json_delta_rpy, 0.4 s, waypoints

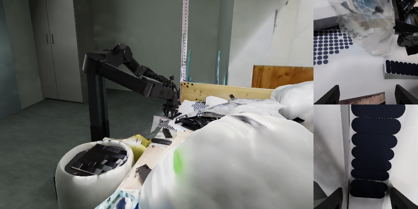R 437 60 16, -6 2 -100, 93 -35 -7, 51. L 416 248 134, 81 -30 -50, -34 -94 0, 59. Camera 984 -1733 795, -32 88 -34, 94 34 0

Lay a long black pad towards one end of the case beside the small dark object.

{"right": {"position": {"x": -0.1, "y": -0.1, "z": 5.8}, "rotation": {"roll": 0.1, "pitch": 0.0, "yaw": 0.0}, "grip": 0.38}, "left": {"position": {"x": -1.0, "y": 0.5, "z": -0.7}, "rotation": {"roll": 0.1, "pitch": 0.1, "yaw": -0.1}, "grip": 0.60}}
